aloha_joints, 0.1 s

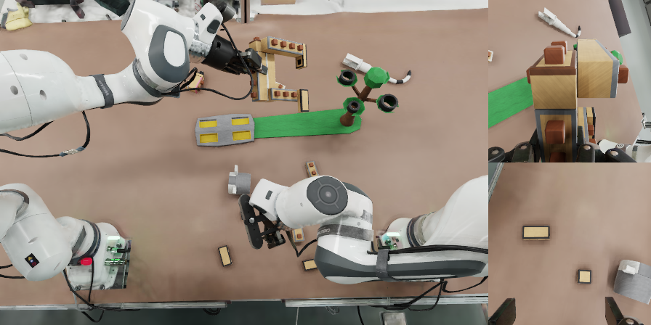R joints 52 -14 35 -148 14 154 -31, 34 -16 214, 2 31 -95, 95 28 11, 86. L joints -50 0 0 -120 -59 153 12, 413 -23 378, 6 -77 -63, -30 -62 73, 31. Camera -94 18 1032, 35 1 -94, -1 -100 -1
[-0.872, -0.004, 0.002, -2.090, -1.035, 2.667, 0.217, 0.36, 0.899, -0.251, 0.613, -2.578, 0.243, 2.690, -0.534, 1.00]

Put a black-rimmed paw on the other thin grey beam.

[-0.872, -0.004, 0.002, -2.090, -1.035, 2.668, 0.217, 0.00, 0.863, 0.131, 0.690, -2.401, -0.151, 2.783, -0.174, 0.99]
